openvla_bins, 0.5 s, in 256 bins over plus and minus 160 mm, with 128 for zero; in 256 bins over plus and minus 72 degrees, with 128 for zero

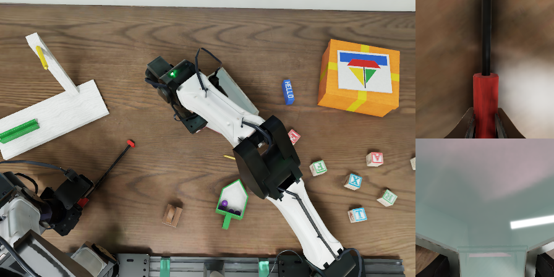R -30 -52 932, 14 24 96, 58 77 -28, 49. L -328 175 861, 14 13 98, 81 55 -19, 16. Camera 892, 2 -33 -95

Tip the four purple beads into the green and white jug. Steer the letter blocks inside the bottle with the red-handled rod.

127 127 127 128 127 128 220 128 128 128 128 128 128 0
